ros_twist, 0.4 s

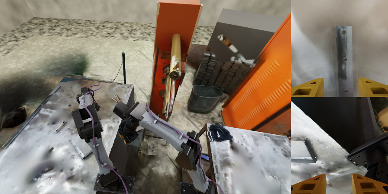R 177 189 182, -16 32 -93, -69 -71 -12, 23. L 406 481 37, 16 18 -97, 81 -58 2, 30. Camera -94 67 852, 65 4 -76, 9 -100 2

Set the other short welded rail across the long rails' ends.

right_twist: {linear: {x: 0.000, y: 0.000, z: 0.000}, angular: {x: 0.00, y: 0.00, z: 0.00}}
right_gripper: {position: 0.023}
left_twist: {linear: {x: 0.000, y: 0.002, z: -0.024}, angular: {x: -0.01, y: 0.02, z: 0.00}}
left_gripper: {position: 0.031}
